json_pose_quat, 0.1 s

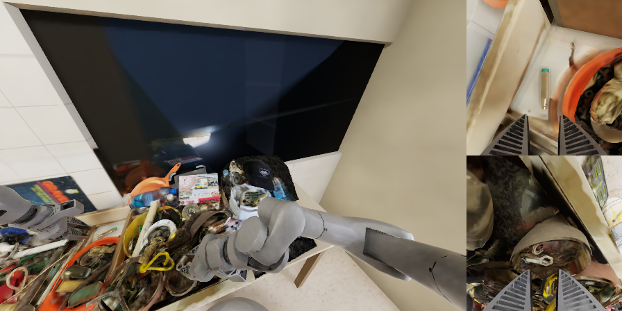R 257 179 180, 20 63 -75, -96 28 -2, 32. L 406 708 102, 32 4 -95, -74 -61 -27, 39. Base. Camera 51 24 711, 86 0 -50, 0 -100 0
{"right": {"position": [0.257, 0.179, 0.180], "rotation": [0.290, -0.565, 0.744, 0.206], "gripper": 0.032}, "left": {"position": [0.406, 0.708, 0.102], "rotation": [0.087, -0.888, 0.431, -0.136], "gripper": 0.039}, "base": [0.000, 0.000, 0.000]}

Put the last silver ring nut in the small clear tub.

{"right": {"position": [0.262, 0.177, 0.186], "rotation": [0.294, -0.564, 0.744, 0.203], "gripper": 0.033}, "left": {"rotation": [0.087, -0.888, 0.430, -0.135], "gripper": 0.040}}
